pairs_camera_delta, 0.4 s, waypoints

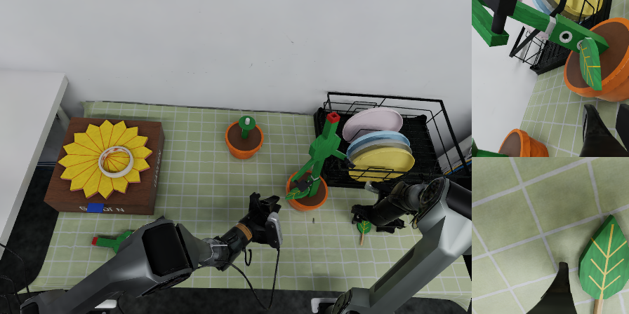R 396 203 925, -8 47 88, 94 33 -9, 65. L 109 128 843, 65 -45 61, 19 88 44, 19. Camera 893, 8 -47 -88

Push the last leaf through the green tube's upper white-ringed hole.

R: position x=+0 y=-2 z=-4 grip=-37 | L: position x=-1 y=-2 z=-3 rotation rx=+0.9 ry=-0.1 rz=+1.1 grip=+1
